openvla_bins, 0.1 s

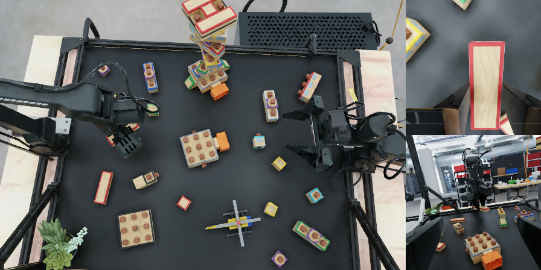R 213 -10 783, -99 -6 -8, 2 -90 43, 80. L -233 -9 909, 7 23 97, 63 75 -22, 31. Camera 959, 0 -28 -96

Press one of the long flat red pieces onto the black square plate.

128 128 128 128 128 128 255 128 127 126 128 128 128 0
